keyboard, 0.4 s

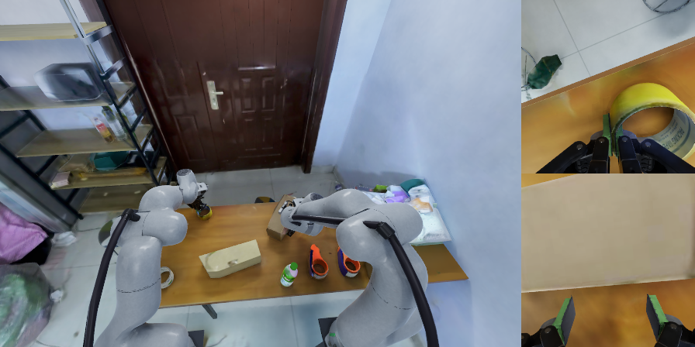R 156 1055 610, -24 96 14, 50 0 86, 83. L -403 1090 756, 0 100 0, 96 0 -26, 6. Camera 1118, -1 71 70, 100 1 0

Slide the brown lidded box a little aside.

R> a15 w6 e2 L> a8 r34 s18 x6
